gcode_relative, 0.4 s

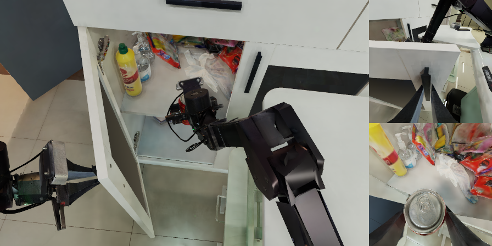R 542 0 142, 74 27 -62, 35 -94 0, 66. L 229 152 333, 39 -86 -34, -91 -41 0, 13. Camera 76 -38 863, 48 6 -87, 11 -99 0

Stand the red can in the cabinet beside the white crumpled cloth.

T1 G91 G1 X40.9 Y-1.3 Z-23.3 A0.1 B-0.1 C0.1 S49.7
T2 G91 G1 X0.0 Y0.0 Z0.0 A0.0 B0.0 C0.0 S0.0
